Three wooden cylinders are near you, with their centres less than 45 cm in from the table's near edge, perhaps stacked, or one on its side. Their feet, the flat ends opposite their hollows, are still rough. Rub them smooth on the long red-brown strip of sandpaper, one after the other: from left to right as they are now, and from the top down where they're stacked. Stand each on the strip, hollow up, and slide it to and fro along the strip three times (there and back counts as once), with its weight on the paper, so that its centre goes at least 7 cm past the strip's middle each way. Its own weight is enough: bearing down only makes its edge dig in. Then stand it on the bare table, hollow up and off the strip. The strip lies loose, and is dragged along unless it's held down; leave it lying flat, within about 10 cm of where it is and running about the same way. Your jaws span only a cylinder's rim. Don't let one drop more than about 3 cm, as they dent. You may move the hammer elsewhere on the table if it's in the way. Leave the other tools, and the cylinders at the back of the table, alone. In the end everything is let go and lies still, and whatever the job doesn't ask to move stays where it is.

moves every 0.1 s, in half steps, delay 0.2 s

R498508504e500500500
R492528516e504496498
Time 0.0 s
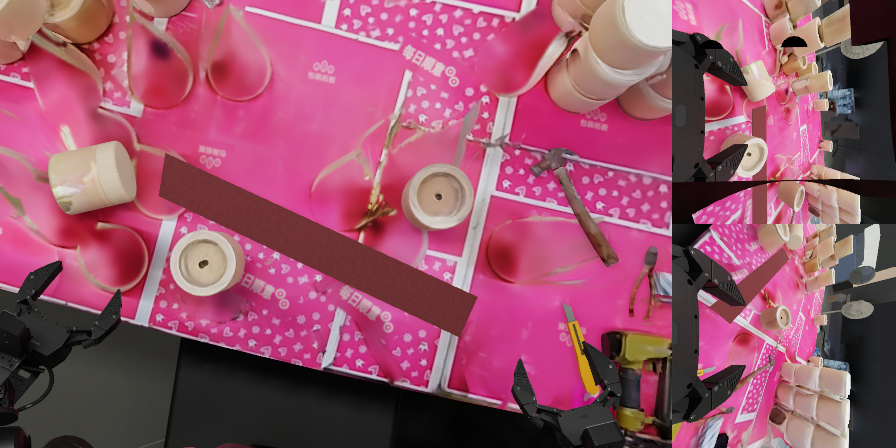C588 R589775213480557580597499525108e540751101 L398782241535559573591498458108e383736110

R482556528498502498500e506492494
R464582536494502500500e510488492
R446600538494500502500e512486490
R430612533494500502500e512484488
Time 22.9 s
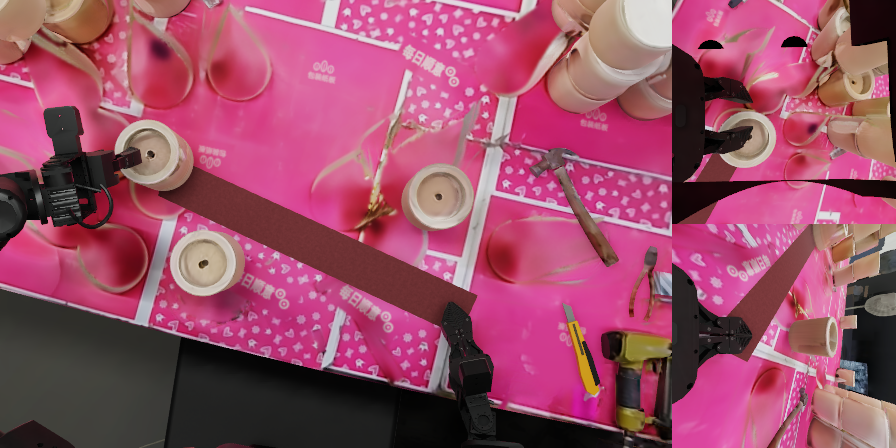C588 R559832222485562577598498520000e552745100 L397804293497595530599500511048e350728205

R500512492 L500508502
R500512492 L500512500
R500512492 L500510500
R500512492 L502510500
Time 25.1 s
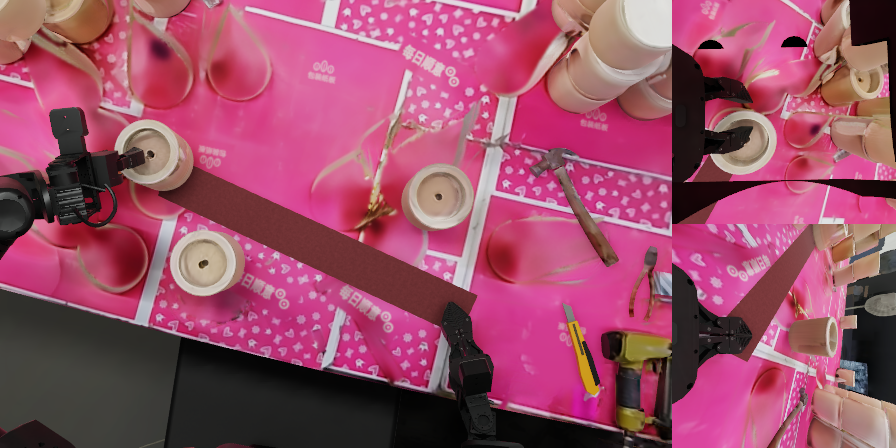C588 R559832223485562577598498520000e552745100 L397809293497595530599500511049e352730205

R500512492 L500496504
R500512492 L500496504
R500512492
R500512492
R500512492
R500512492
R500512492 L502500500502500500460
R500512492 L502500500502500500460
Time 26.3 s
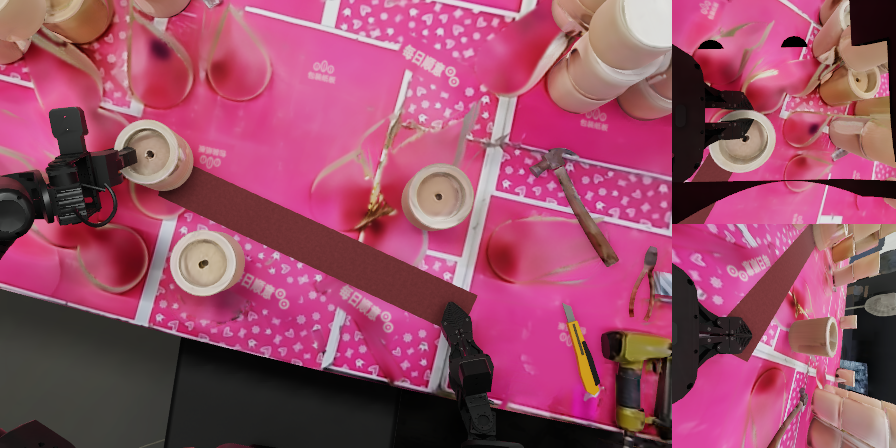C588 R559832223485562577598498520000e552745100 L397808294497595531599500511018e351730205

R500512492 L498500498500500500483
R500512492 L498490500
R500512492 L500480500
R500512492 L500466502
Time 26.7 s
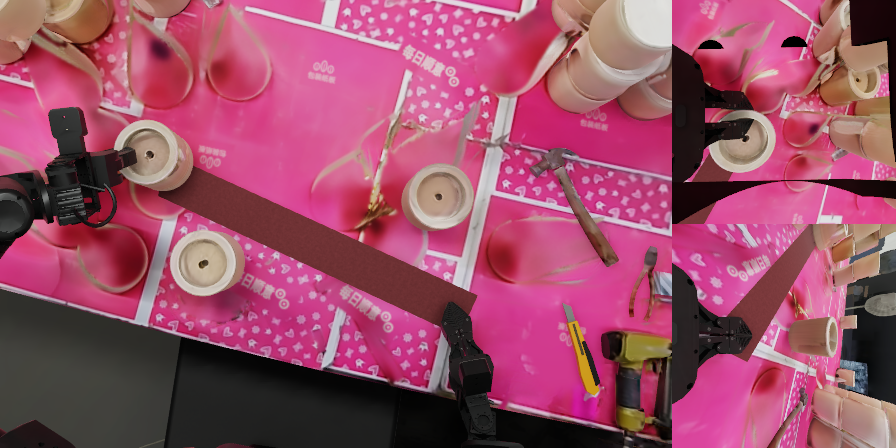C588 R559832223485562577598498520000e552745100 L397808293497595531599500511018e351729205

R500512492 L500452508
R500512492 L514448510
R500512492 L524450506
R500512492 L522468504
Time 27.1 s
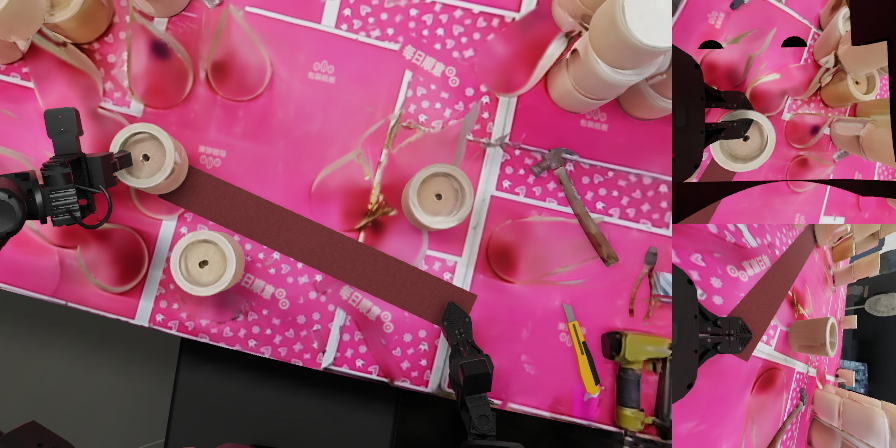C588 R559832223485562577598498520000e552745100 L396803292496596529599501511018e350728205

R500512492 L510482510
R500512492 L504486512
R500512492 L504486512
R500512492 L504488510
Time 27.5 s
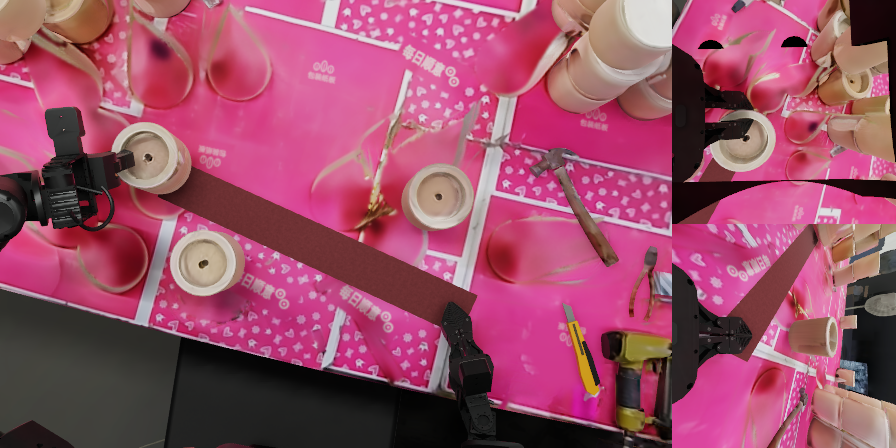C588 R559832223485562577598498520000e552745100 L399800291496595530599501510018e350727205

R500512492 L506488510
R500512492 L504490508
R500512492 L504494504
R500512492 L502498502
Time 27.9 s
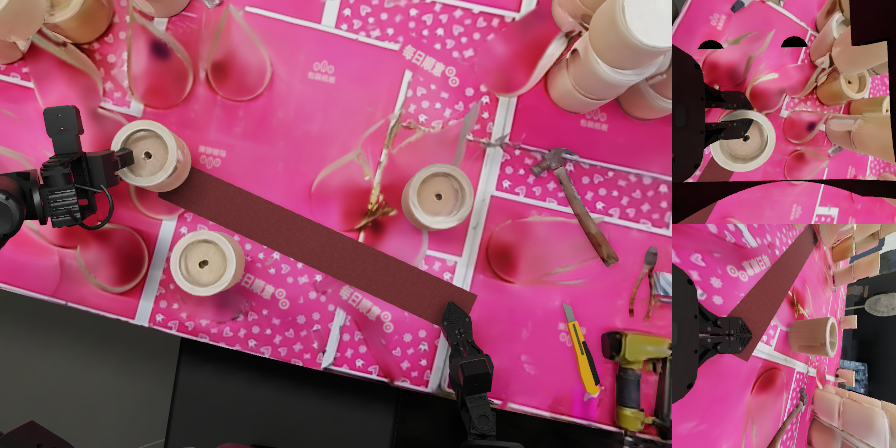C588 R559832223485562577598498520000e552745100 L399799292496595530599500511018e350727205

R500512492
R500512492
R500512492
R500512492 L506500500e502500502
R500512492 L524502498500504498490e506502508
R500512492 L552506494500510498490e510504514
R500512492 L576510487500514496490e516504522
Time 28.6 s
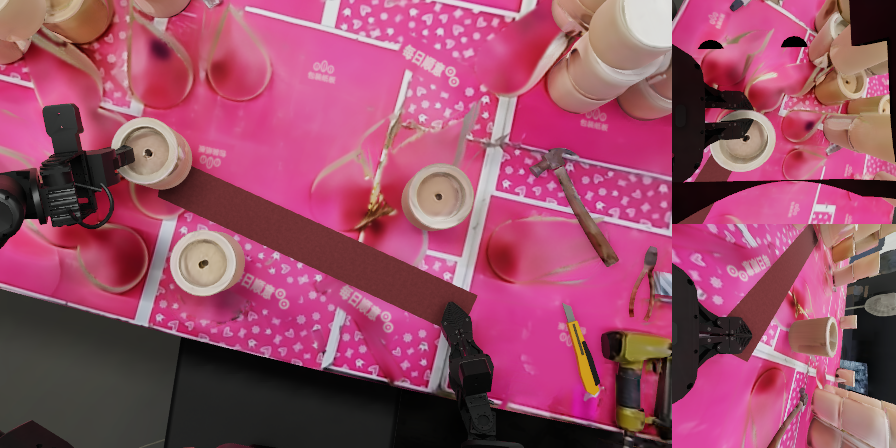C588 R559832223485562577598498520000e552745100 L400798293497595531599500510018e350727206

R500512492 L594508483500518494490e518502528
R500512492 L604508479500520494490e522498534
R500512492 L612506473500522496490e526496540
R500512492 L616506465500524496490e528492542
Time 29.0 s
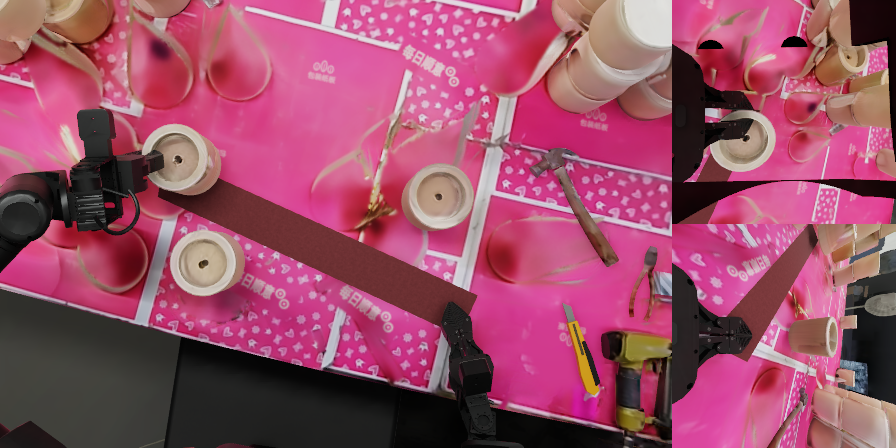C588 R559832223485562577598498520000e552745100 L416799291504595531600496501018e353727210

R500512492 L612506459500526498490e530486544
R500512492 L602506453500528500490e530482544
R500512492 L588506451500526502490e528478542
R500512492 L574508451500524504490e528474538
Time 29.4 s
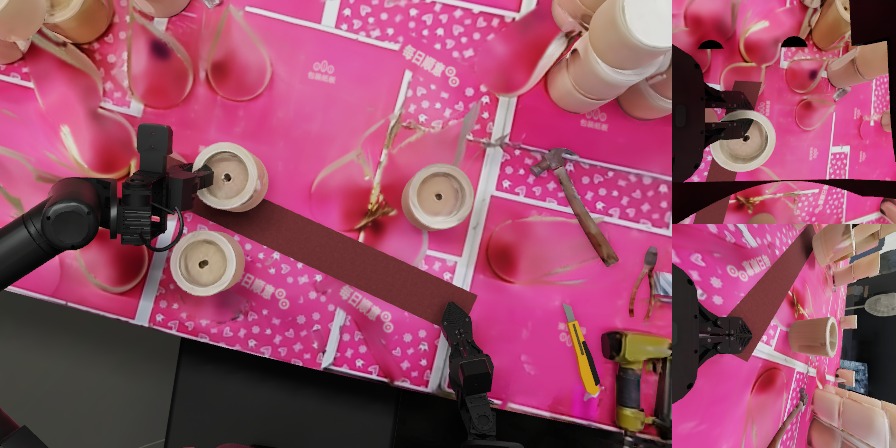C588 R559832223485562577598498520000e552745100 L442800283512595530598493481018e360724219

R500512492 L558510454500522506490e524470534
R500512492 L542510456502520506490e522470530
R500512492 L526512462502516508490e516470524
R500512492 L514512468500514508490e516476520
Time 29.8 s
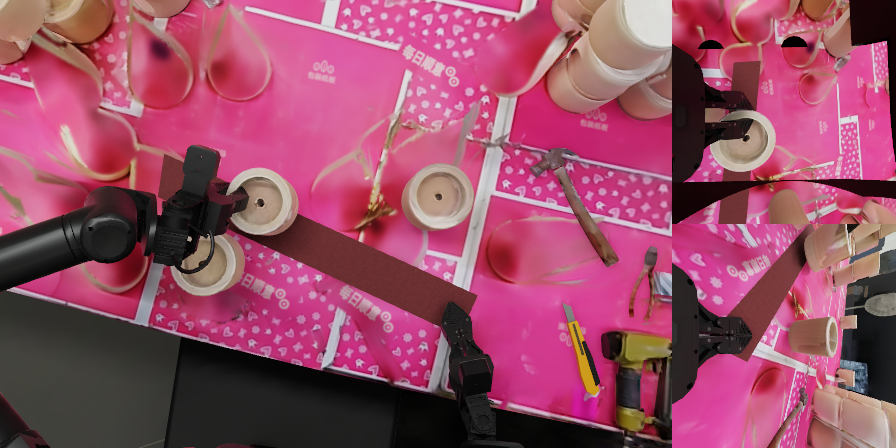C588 R559832223485562577598498520000e552745100 L454801275514595529595495468018e364720226

R500512492 L508510476500510506490e510482514
R500512492 L502506486500506504490e506488508
R500512492 L500504492e502496504
R500512492 L500504496
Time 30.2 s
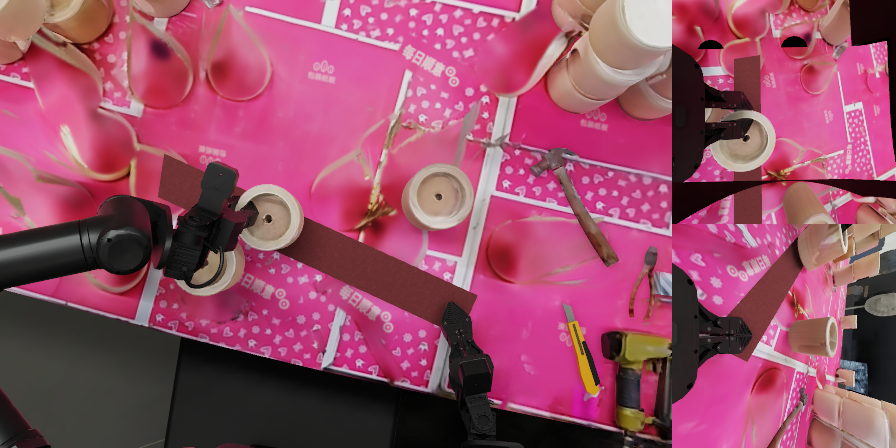C588 R559832223485562577598498520000e552745100 L457803269513595528592499460018e367715229

R500512492 L500504496
R500512490 L498504496
R500512490 L498504498
R500512492 L498504498
R500512492 L498504498
R500512492
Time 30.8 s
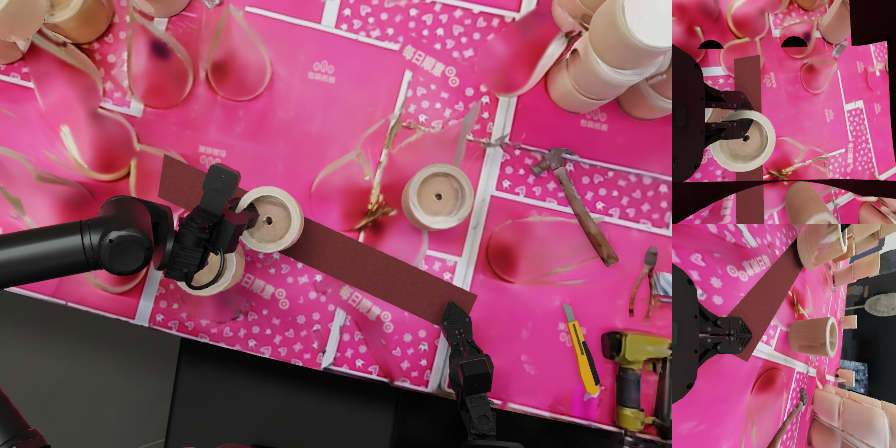C588 R559832223485562577598498520000e552745100 L457803269513595528591500459018e367715230

R500512492
R500512492
R500512490
R500512490 L500506502500498500490
R500512492 L502514502
R500512492 L502518502
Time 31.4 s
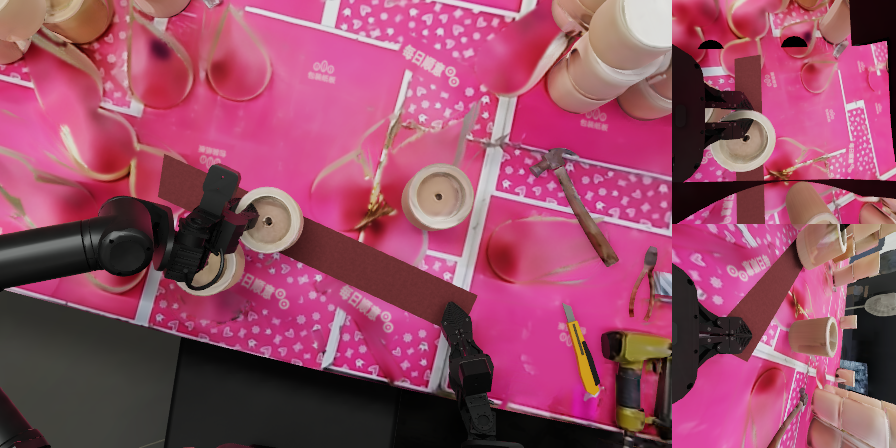C588 R559832223485562577598498520000e552745100 L457803269513595528591500459018e367715230

R500512492 L502520502
R500512492 L502514502
R500512492 L502510502
R500512490 L502508502
